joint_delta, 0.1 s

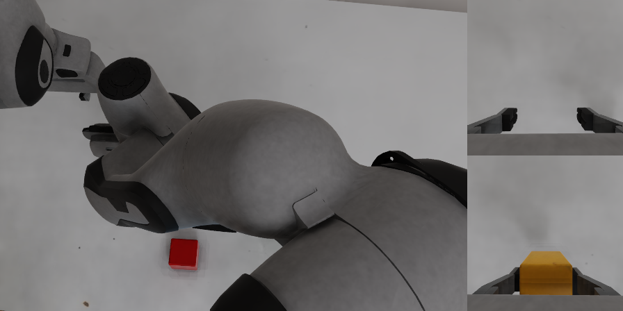R joints 25 26 12 -123 -10 147 88, 458 94 83, 1 0 -100, 0 -100 0, 47. L joints -4 22 7 -123 -5 144 51, 569 283 107, -1 0 -100, 0 -100 0, 77. Camera 140 -59 898, 38 2 -93, 5 -100 0

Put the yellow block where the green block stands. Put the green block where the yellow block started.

R502509497501498509501456 L500500500500500500500501
